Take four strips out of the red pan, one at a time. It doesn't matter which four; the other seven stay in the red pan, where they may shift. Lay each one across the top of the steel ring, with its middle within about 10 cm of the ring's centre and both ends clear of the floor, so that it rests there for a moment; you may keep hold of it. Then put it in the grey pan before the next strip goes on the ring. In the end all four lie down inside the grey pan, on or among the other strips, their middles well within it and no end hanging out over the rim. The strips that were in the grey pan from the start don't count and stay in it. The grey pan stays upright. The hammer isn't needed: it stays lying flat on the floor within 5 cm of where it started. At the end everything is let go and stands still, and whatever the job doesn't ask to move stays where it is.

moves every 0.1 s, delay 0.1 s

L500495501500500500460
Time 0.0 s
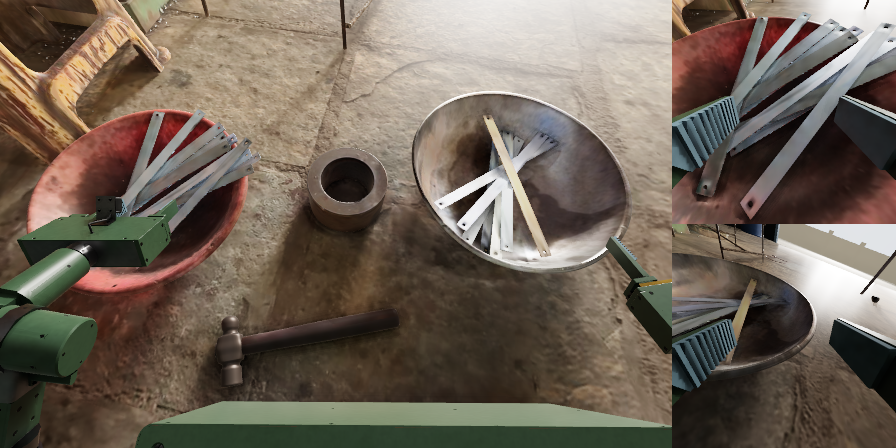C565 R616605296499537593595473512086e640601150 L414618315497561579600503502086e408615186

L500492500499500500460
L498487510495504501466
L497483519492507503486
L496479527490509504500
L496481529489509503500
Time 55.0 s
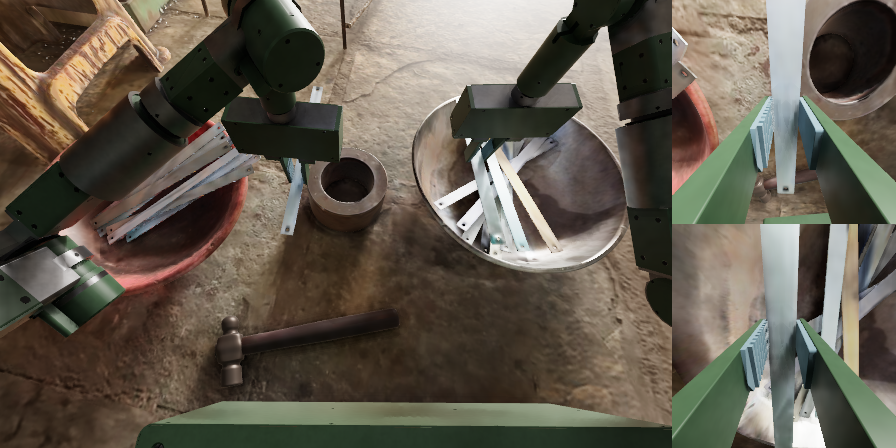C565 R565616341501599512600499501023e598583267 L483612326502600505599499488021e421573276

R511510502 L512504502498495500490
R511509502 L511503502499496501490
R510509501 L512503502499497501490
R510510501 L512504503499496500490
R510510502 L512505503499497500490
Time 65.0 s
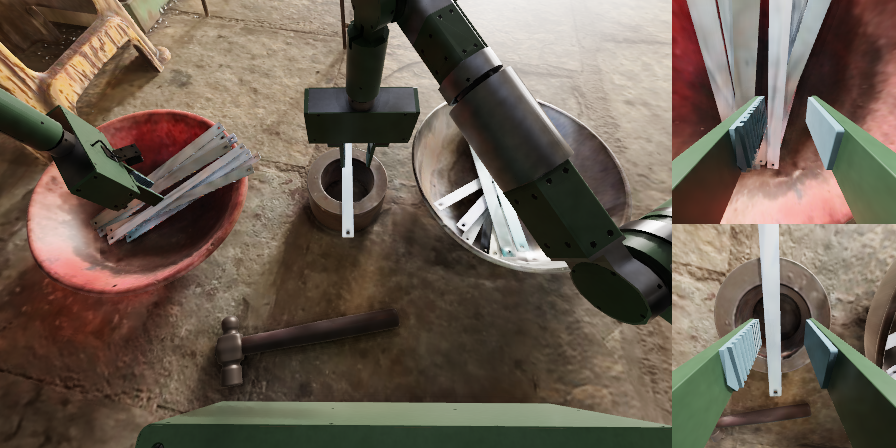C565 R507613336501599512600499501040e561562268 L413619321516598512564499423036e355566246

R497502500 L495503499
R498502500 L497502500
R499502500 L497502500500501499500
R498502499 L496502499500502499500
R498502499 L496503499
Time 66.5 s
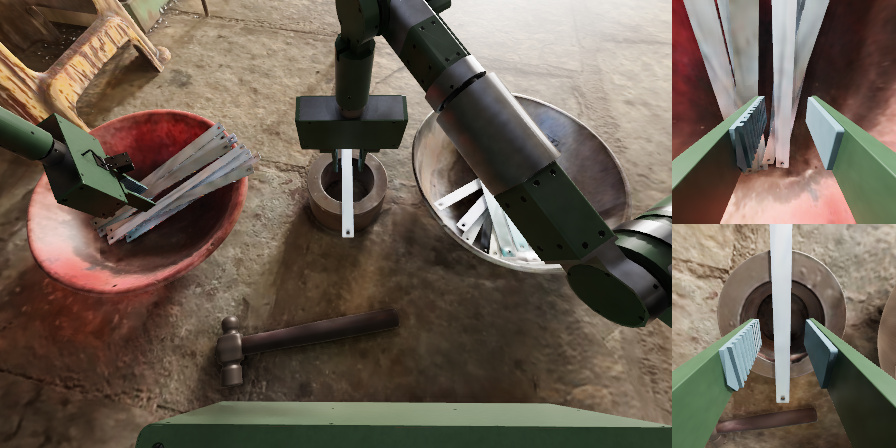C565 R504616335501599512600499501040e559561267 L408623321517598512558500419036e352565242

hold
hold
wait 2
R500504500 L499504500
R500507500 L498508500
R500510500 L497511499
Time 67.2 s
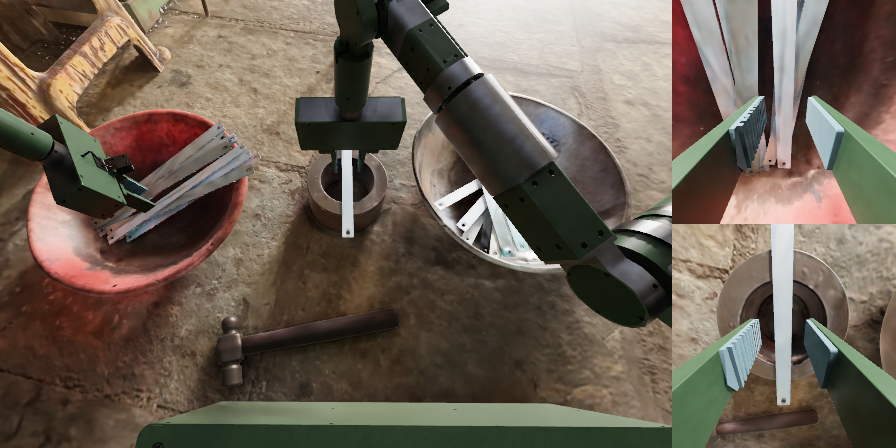C565 R504617336501599512600499501040e559561267 L407624320518598512558500418036e352565241

R500512500 L497513498
R500513499499501501500 L498514499
R500513499 L498513499
R500513500 L499512499
R500512500 L500512500
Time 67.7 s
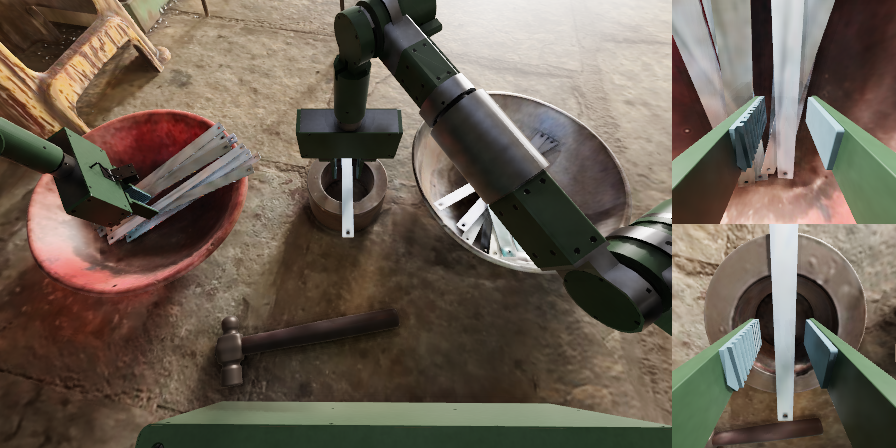C565 R503623336500599512600500500040e559563266 L406630320518598512558500419036e352567240

R500508500 L500509500
R500506499 L500506500
R500503500500500500461 L500503500501500500464
R500501500500500500461 L500501500501500500464
R500500500500500500477 L499500500500500500480
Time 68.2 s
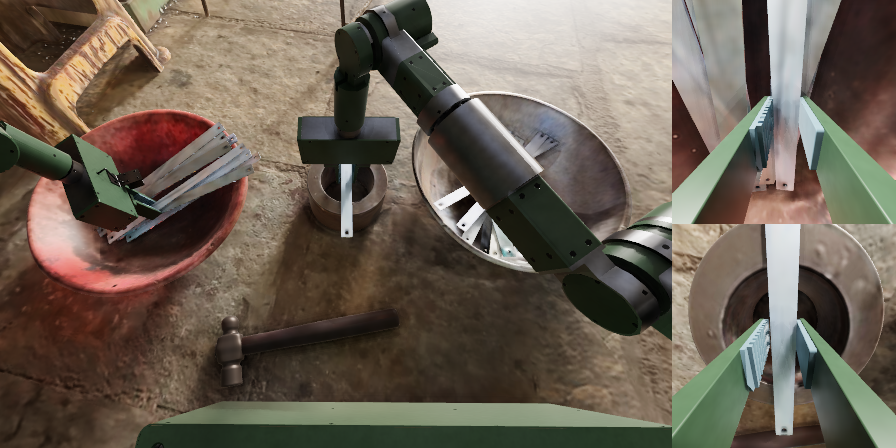C565 R503626336500599511600500500022e559563266 L406633320518598513558500418021e352569239

R500500500500500500480 L500500500500500500480
R500500500500500500480 L500500500500500500480
R500501500500500500480
R501496500 L500496500
R501492500 L500492500
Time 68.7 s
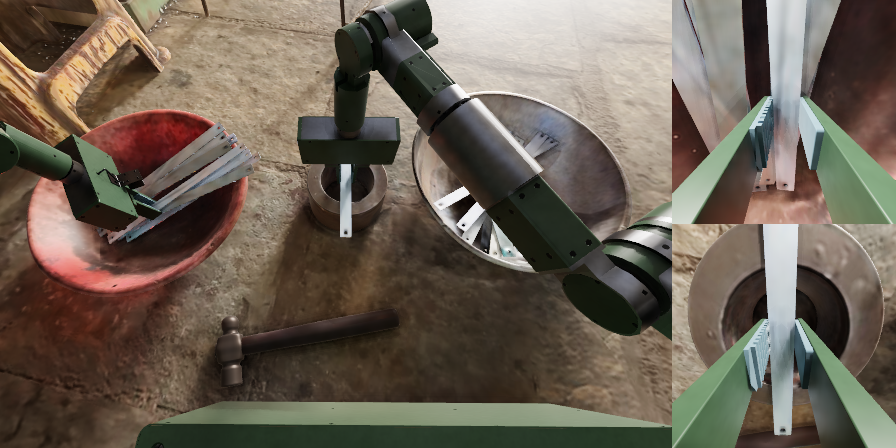C565 R503626336500599511600500500021e560564266 L406633320518598513558500418021e352569239

R508487499 L509486501500499500490
R516483498500499500490 L517482503499497500490
R528479498 L529478504499495500490
R537477497 L539475505499494501490
R543475497500499499490 L545471506499494501490
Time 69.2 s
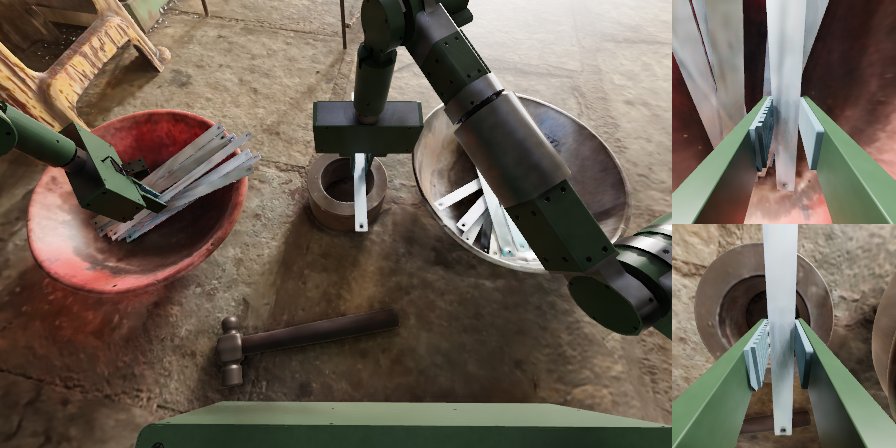C565 R512617335499599512600500501021e565568266 L414625321516598512563499422021e357569245

R545474496 L547469507500494500490
R546472497 L549469507500494500490e538506532
R546472497500499500490e532508509 L549470506499493501490e543505533
R544473497e531505510 L548470506499493501490
R543473497 L546470506499494500490
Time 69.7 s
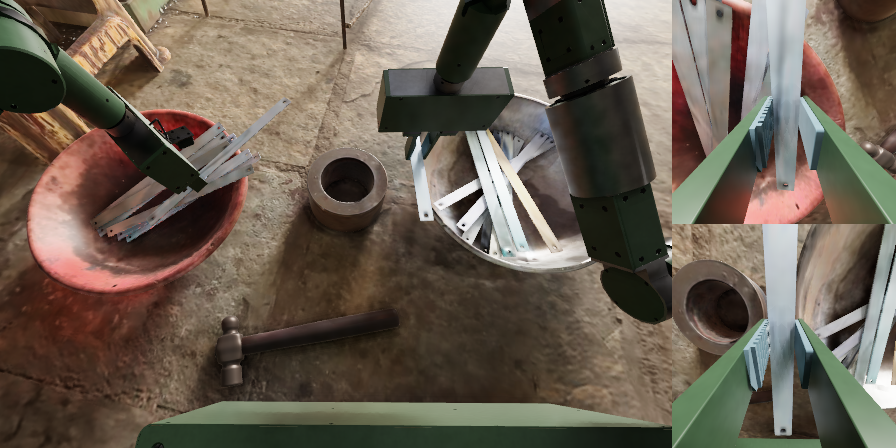C565 R535603333500599512600500503021e579574269 L439610323513598511572498431021e374570261

R536477498500499500490 L538475505499495500490
R530482499 L532480504500496500490
R520488499 L521486503500497500490
R513492499 L514491502
R506496499 L506496501
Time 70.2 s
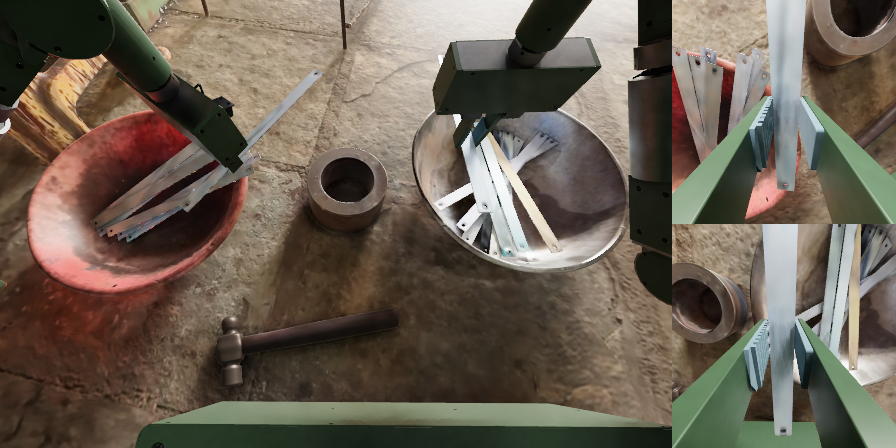C565 R550593331500599511600499504021e589574273 L456600325512599511577497437021e389568272

R501499500 L502499501
hold
hold
R503503500 L503501500500497501490
R506506500500499500490 L507503501499495501490
R509509500 L510504501499495500490
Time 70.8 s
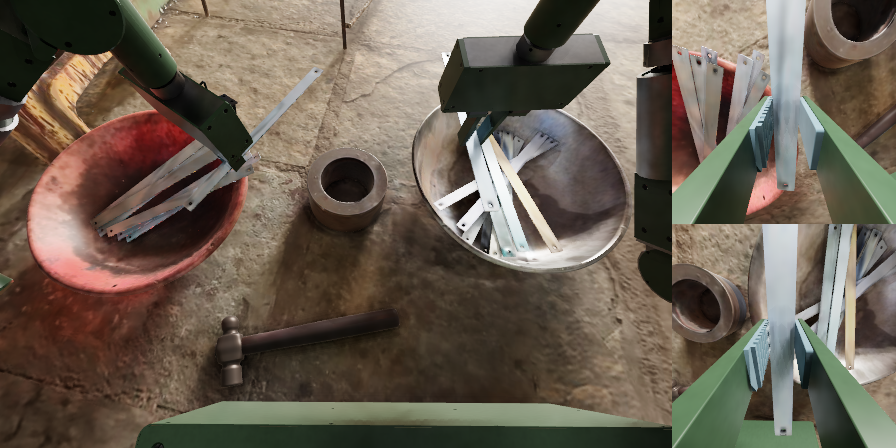C565 R552593331500599511600499504021e590575273 L457600325511599511580498439021e391567273

R510511499500498500490 L511505501499494500490
R509511499 L512506501499494501490
R509510499 L512505501499494501490
R509511499500499500490 L512505501498494501490
R510511499 L512506501498494501490
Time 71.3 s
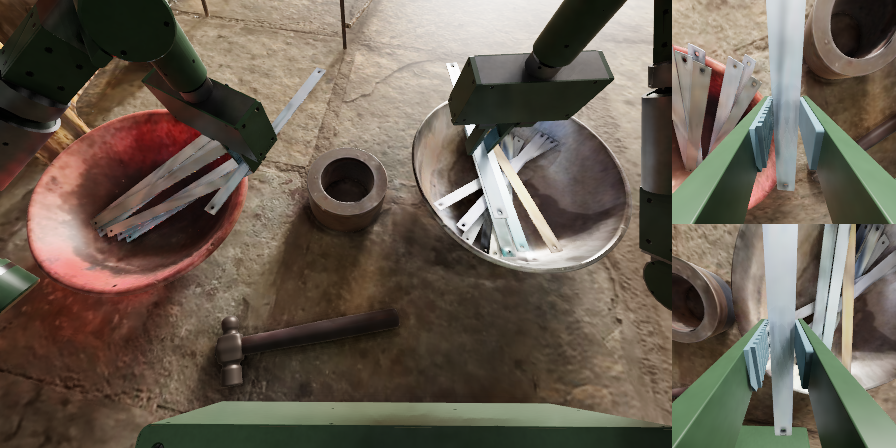C565 R556598331500599511600499506021e594578271 L462602326509599511585498448021e397569275

R510511499500498500490 L512506501499494500490
R509510499 L511505501499494500490
R509511499 L511505501499493501490
R509511500500499500490 L512505501499493501490
R510511499 L512505501499494500490
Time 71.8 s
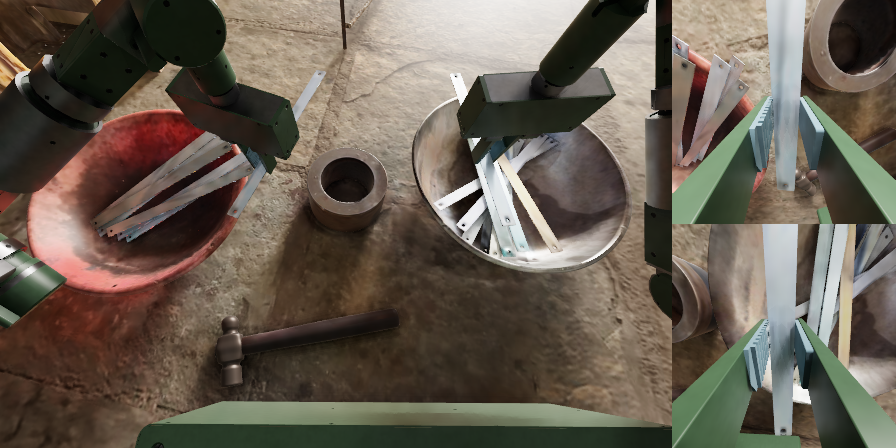C565 R561604331499599511600500509021e599582268 L469605327507599509592497460021e405570276

R510510499500499500490 L511505501499494500490
R509511499 L511506501498494501490
R509511499500498500490 L512506501498494501490
R510511499 L513505501499494501490
R510510500 L511505501499494501490
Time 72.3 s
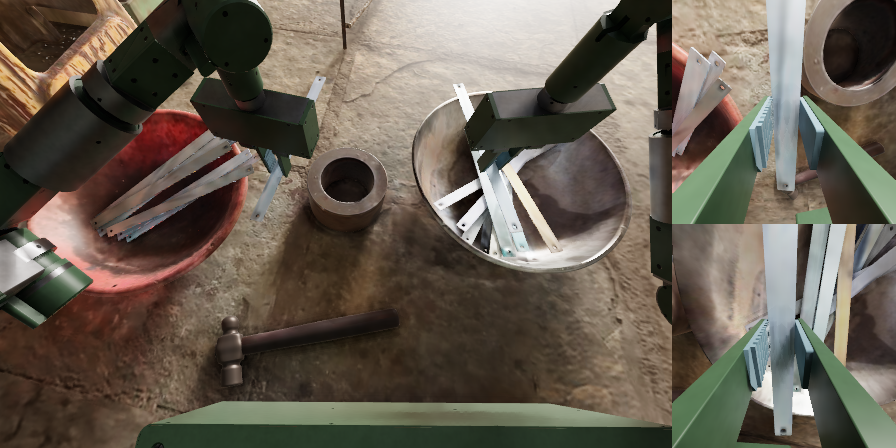C565 R566609330499599511599500511021e603586265 L475608328504600506596498471021e412571277

R509511499500499500490 L511505501499494500490
R509511499 L512505501499493500490
R510511499500499500490 L512505501499493501490
R509510499 L512505501499494501490
R509511499 L512505501499494501490
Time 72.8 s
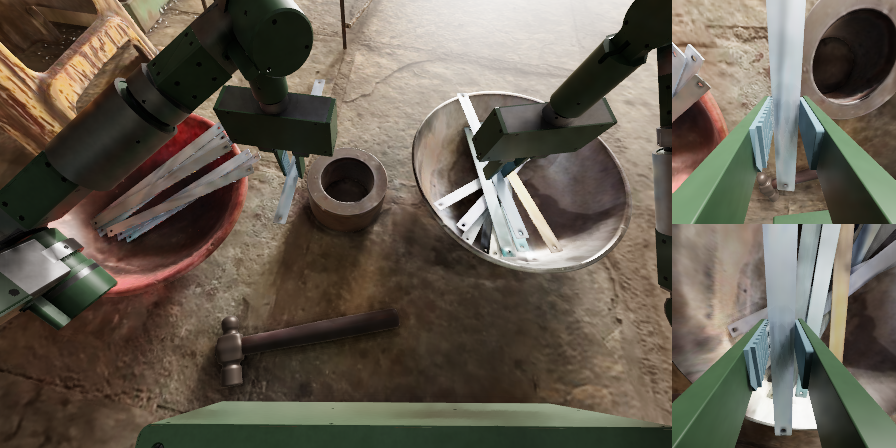C565 R571615330499599512599499513021e607589263 L480611328502600505599499483021e419571277

R510511499 L512506501498494500490
R510511499500499500490 L512506501498494500490
R509510499 L511505501499494501490
R509510499 L511505501500495501490
R509511499 L512505501499496500490
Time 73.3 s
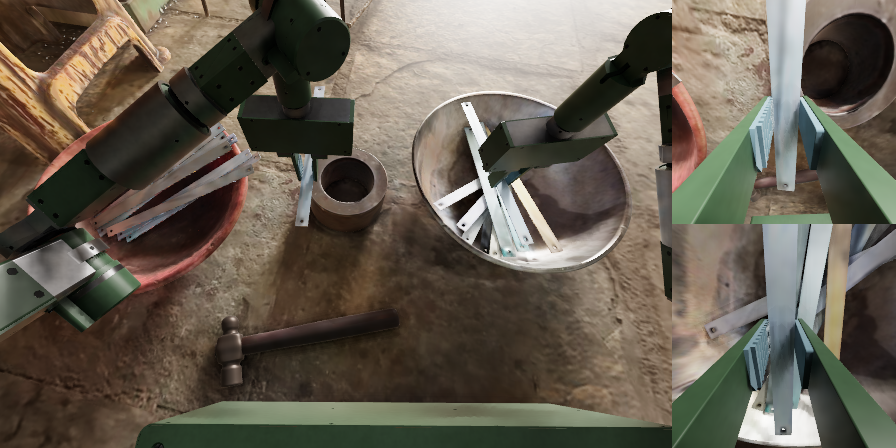C565 R576620329499599512599499514021e611592260 L486614329500600502600500495021e426571278

R509511499 L512505501499496500490
R509511500 L511505501500497500490
R507511500 L511506501
R506511499 L511507501500499500490e515503497
R504508499e508501498 L511507501e515503497
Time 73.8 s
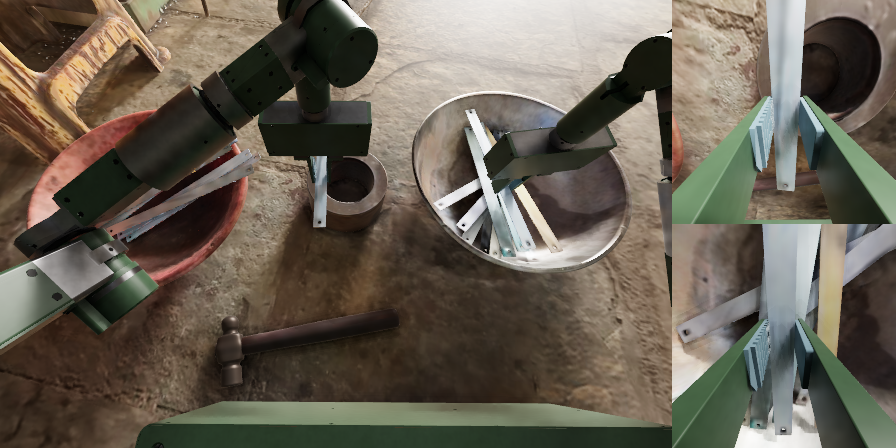C565 R580625329499599512599499515021e614594257 L492617329500600502600500500021e432571277

R502506500e507500500 L511507501
R501503500500500500520 L511506501
R500501500500500500520 L510505501
R500500500499500500515 L507504501
L506504501
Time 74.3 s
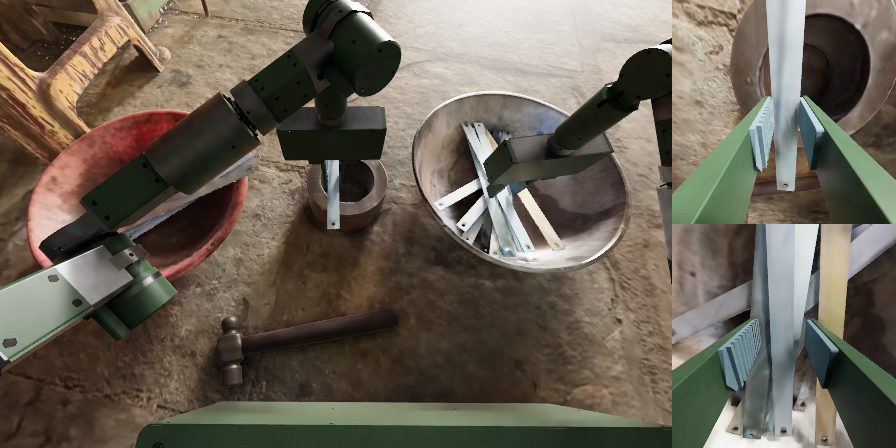C565 R580628329498599511599500515040e616595256 L497620330500600502600500501021e437571276

L506504501
L507504500
L504502500
R500499500 L504502500
R500497500 L504503501
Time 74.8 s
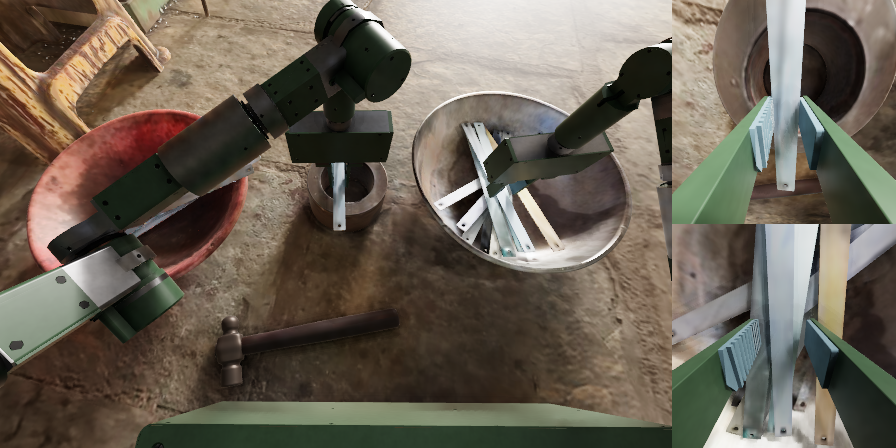C565 R580628329498599511599500515040e616595256 L500622330500600502600500501021e439571276

R500497500 L505504501
R500497500 L504503501
R500498500 L503502500
R500497500 L503502500
R499496500 L503503500
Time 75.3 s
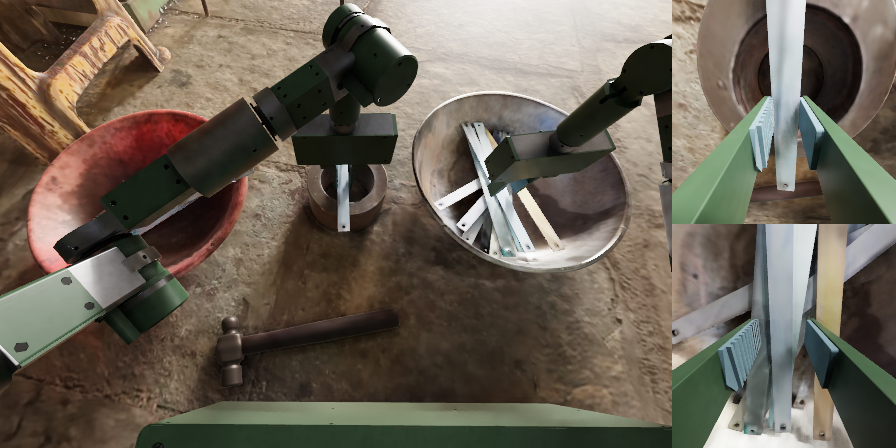C565 R581627329499599511599500515040e616594257 L502624330500600502600500501021e441571276

R499496500 L502503500
R499496500e505497503 L502502500
R499496500e506497503 L502502500
R499496500 L502503501
R499497500 L501503501
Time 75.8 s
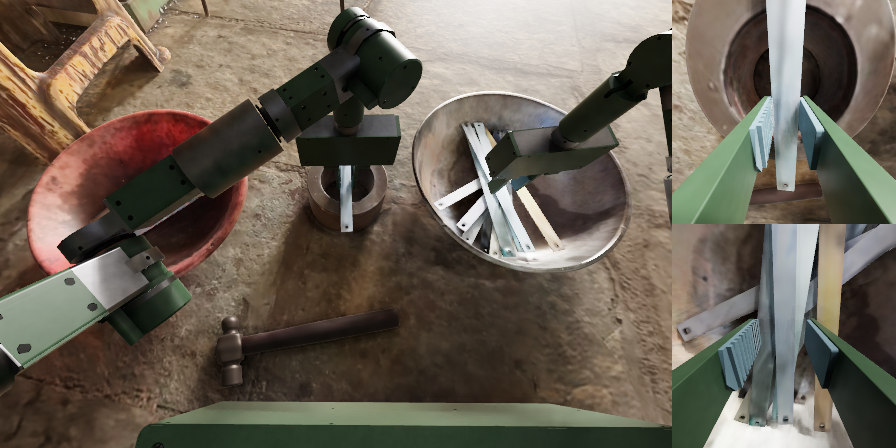C565 R580624329498599511599500515040e617593258 L503625331500600502600500501021e442571276

R498497500 L501502500
R497497500 L501502500
R497497500 L500502500
R499498500
hold
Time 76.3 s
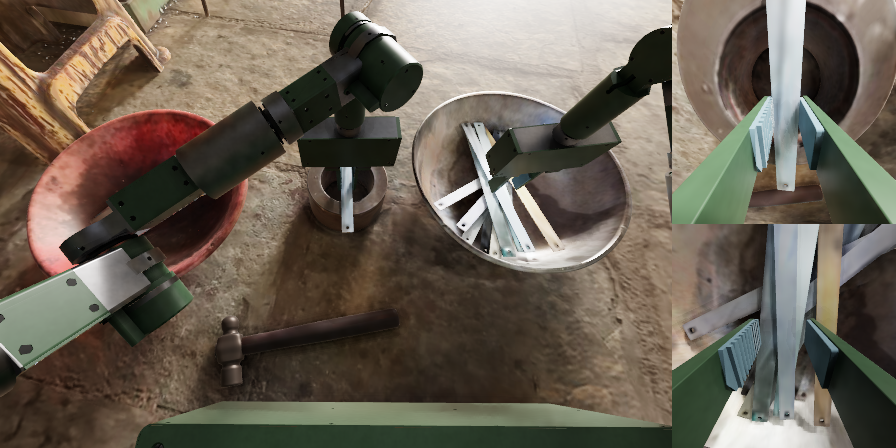C565 R579623329498599511599500514040e617592259 L503626331500600502600500501021e442571276

hold
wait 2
L500500500500500500516
L500500500500500500516
L501500500500500500512
hold
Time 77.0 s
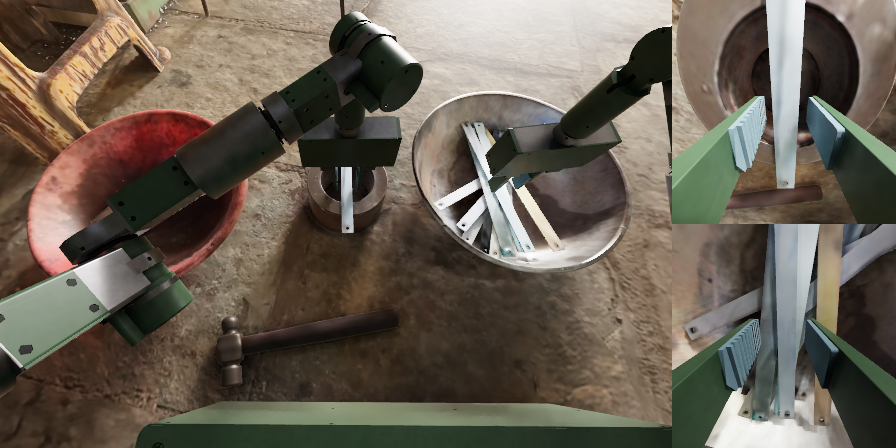C565 R579623329498599511599500515040e616592259 L503626331500600502600500501036e442571276

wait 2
R495497501 L500497500
R491494501 L500495500
R483488502 L494489500
R476484502 L488484500
R468478503 L473479501
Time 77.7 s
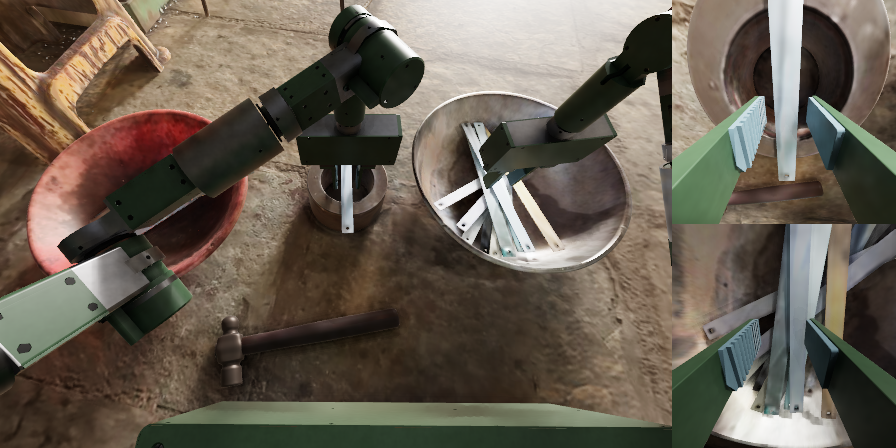C565 R574619330498599511599500514040e613590261 L502623330500600502600500501036e441571276

R465474504501501500500 L461475500
R463472504 L456473500
R461471503500501500500 L453472501
R460470504 L453472501
R460470504500501500500 L453472501
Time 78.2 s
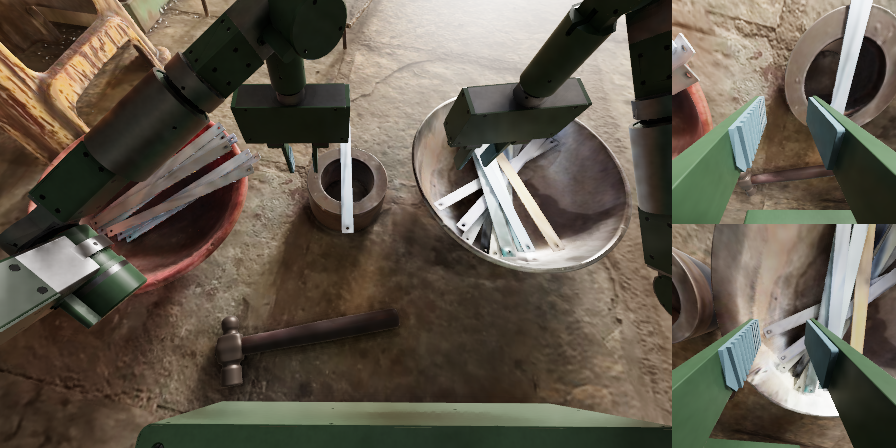C565 R555606331499599511599500512040e598581269 L481609331500600502600500501036e426570278

R463472503 L456473501
R466474503501501500500 L459476500
R472478503 L467480500
R478483502 L474484501e473485504
R484489502 L481489500e475484505
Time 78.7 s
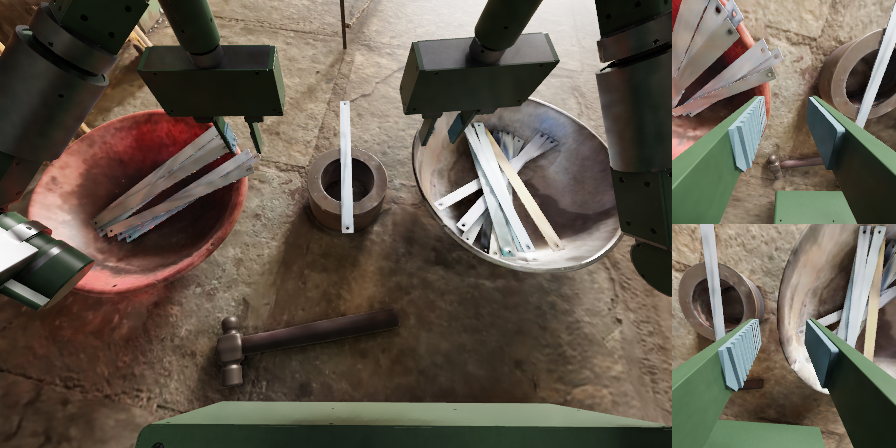C565 R538593333499599512599500511040e584570274 L461597331500600502600500501036e411567279

R488492501 L484491501
R488495501500501500500 L488493500
R487497501 L490494500
R487501501e486497496 L493496500e483485503
R488505501500501500500e487500495 L495497500e482483504
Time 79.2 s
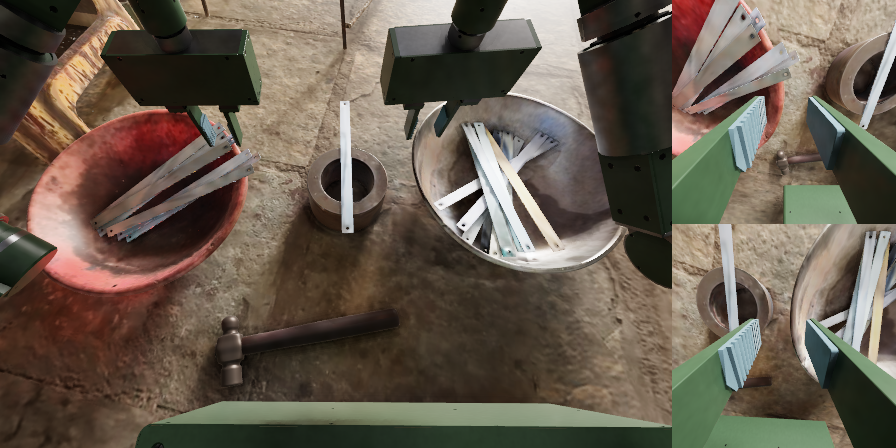C565 R532590333500599512600499509040e579566275 L455593331500600502600500501036e403562280

R488508500 L496497501
R489509501
R490510501500501500500
R491509500 Le492490502
R490509500 Le490488503
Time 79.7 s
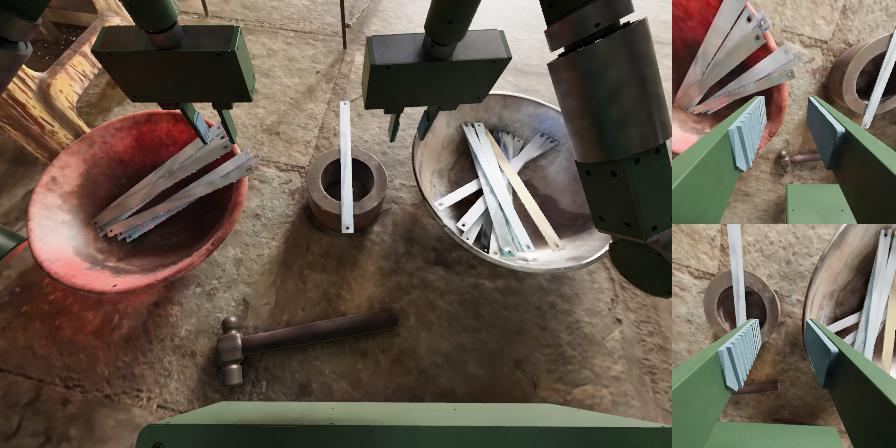C565 R526594334500599512600500508040e574565273 L453592331500600502600500500036e399558281

R490510501500501500500 L498500501
R490510501
R490510501
R489510500500501500500
R491508500 Le496493502
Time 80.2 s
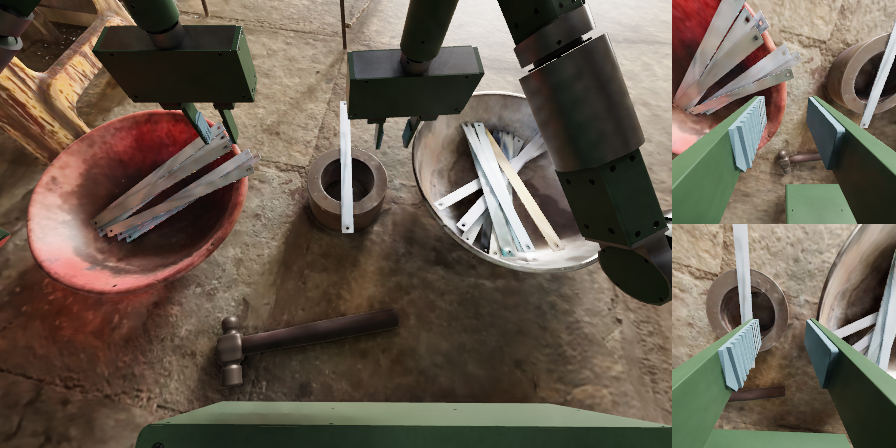C565 R521599335500599512600500506040e571565272 L453592331500600502600500500036e396556281

R491508501 Le496493502
R490510501
R489510500500501500500
R490509500
R491509501
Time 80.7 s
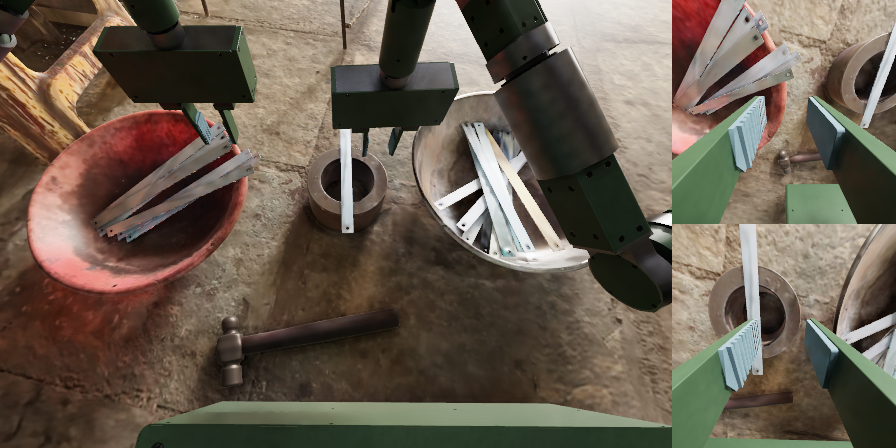C565 R516604335500599512600500505040e568565270 L453592331500600502600500500036e395554282

R491509501500501500500
R491509501
R491508500
R494505500
R494504501500501500500
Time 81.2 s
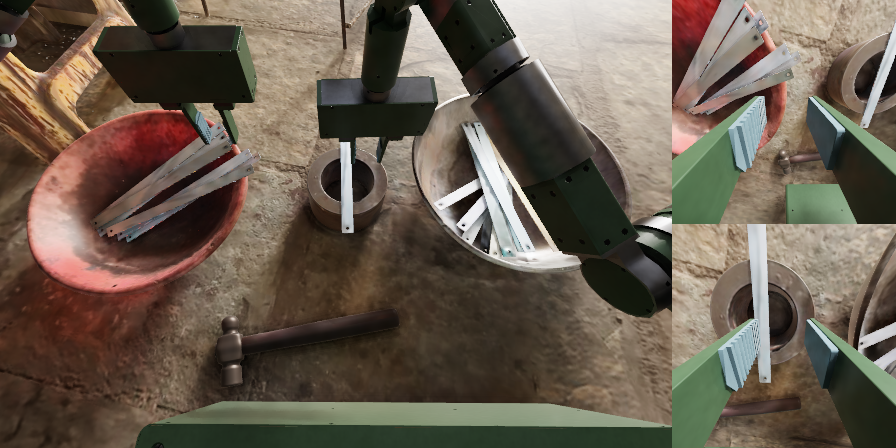C565 R512609335500599511600500504040e566564269 L453592331500600502600500500036e395554282

R494505501
R494506500
R494506500
R494505501
R495504501
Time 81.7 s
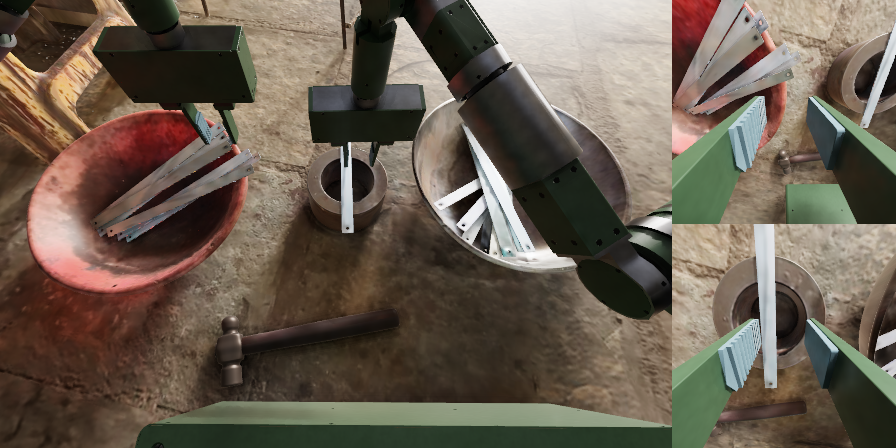C565 R508612335500599511600500503040e564563269 L453592331500600502600500500036e395554282

R496503500501501500500
R497502500
R497503500
R497503501
R497503501
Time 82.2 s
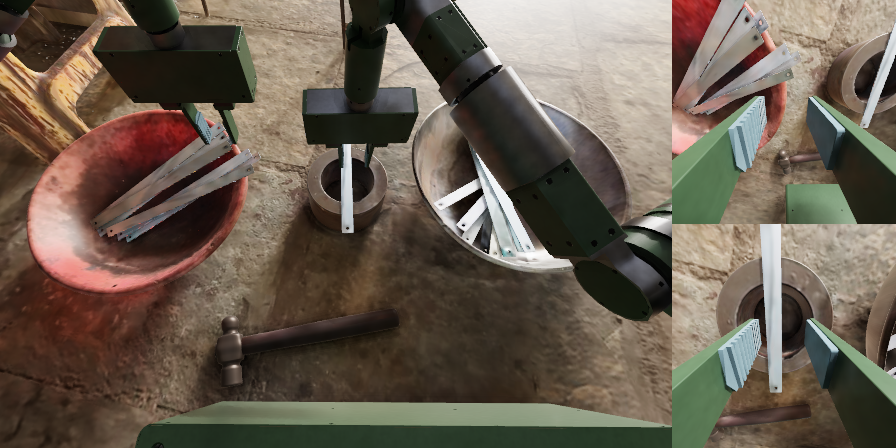C565 R507613336500599512600500502040e562562268 L453592331500600502600500500036e395554282

R497503500
R497502500
R497502500
R498502500
R498502501
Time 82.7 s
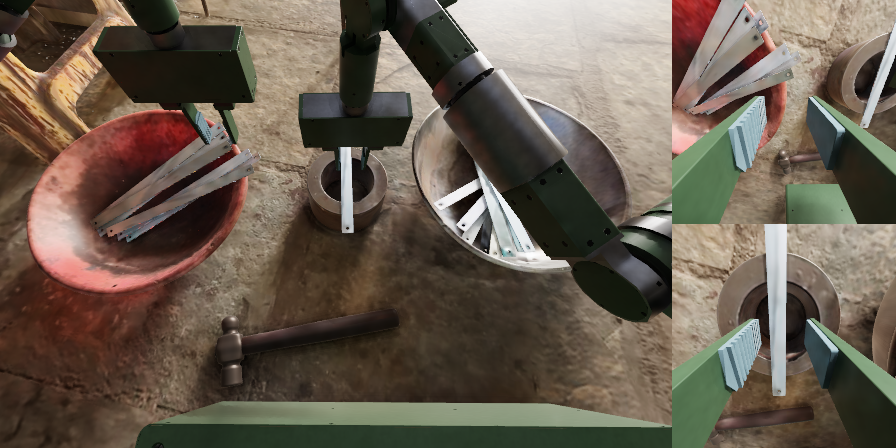C565 R505615335500599512600500502040e561562268 L453592331500600502600500500036e395554282

R497503501500501500500
R497503500
R497502500
R497502501
R498501500
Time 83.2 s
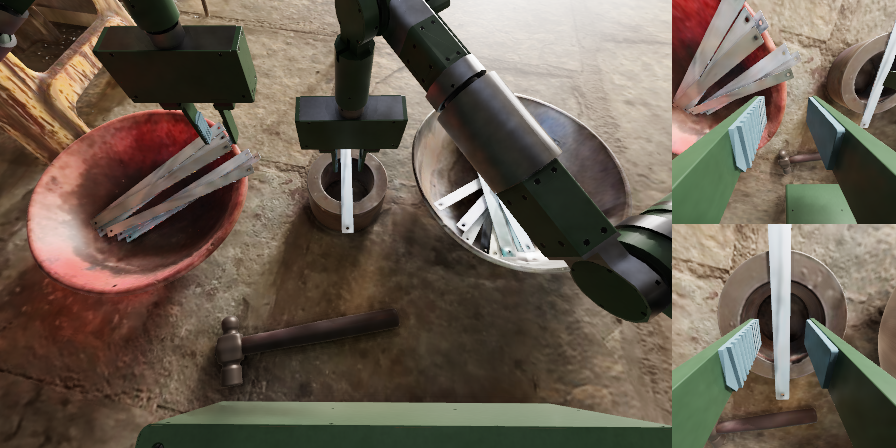C565 R504616336501599512600499501040e560561268 L453592331500600502600500500036e395554282

hold
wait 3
R500504500
R500508500
R499511500
R499513499
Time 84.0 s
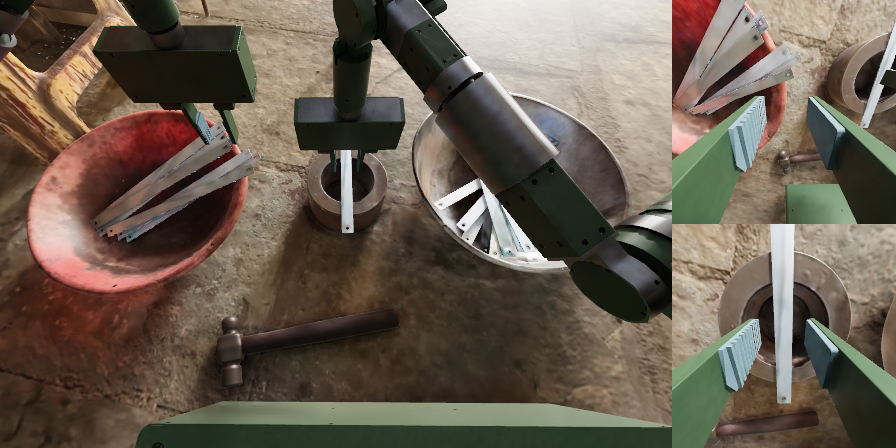C565 R503618336500599512600500501040e560561268 L453592331500600502600500500036e395554282

R500513499
R500513499
R500512500
R500511500
R500508500
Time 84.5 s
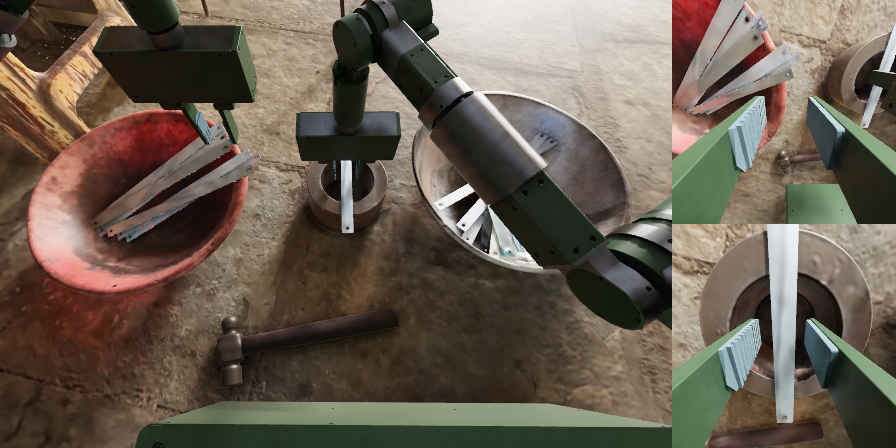C565 R503624336500599512600500501040e560563267 L453592331500600502600500500036e395554282

R500506500
R500503500499500500460
R500501499499500500460
R500500499500500500476
R500500500500500500480
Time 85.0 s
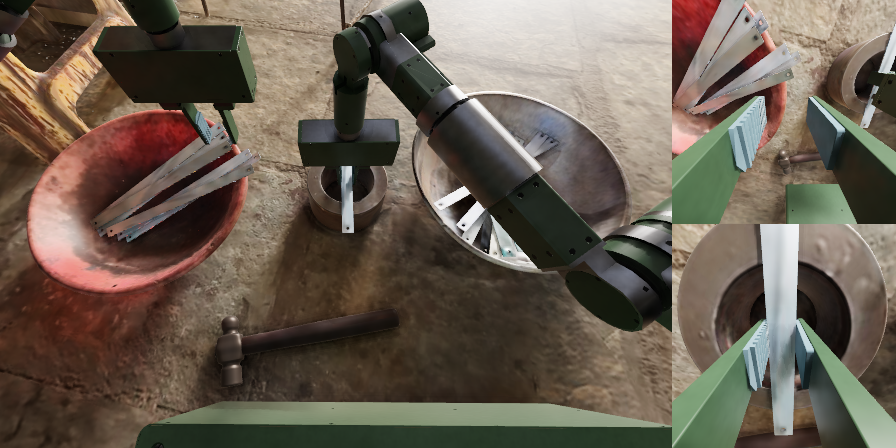C565 R504627336501599511600499501021e560563267 L453592331500600502600500500036e395554282

R500500500500500500480
R499500500500500500480
R500496500
R500491500
R509486500
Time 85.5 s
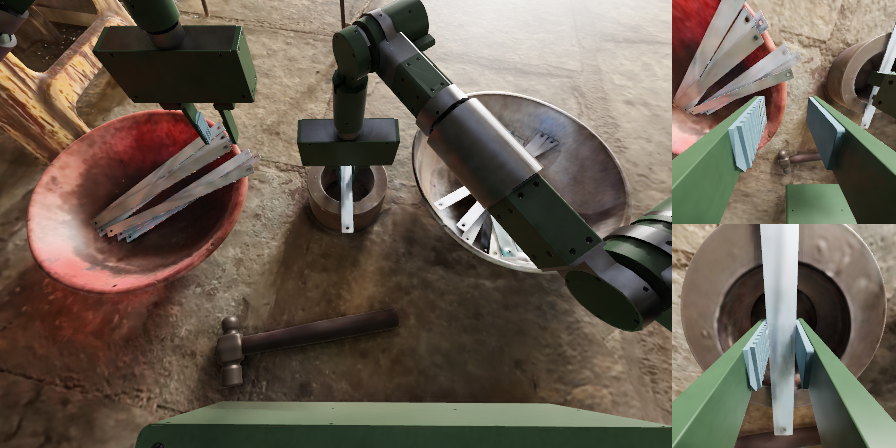C565 R503627335501599511600499501021e561563267 L453592331500600502600500500036e395554282

R517483498500499500490
R529480497500498500490
R538478496500497500490
R545475496
R548473495500498500490
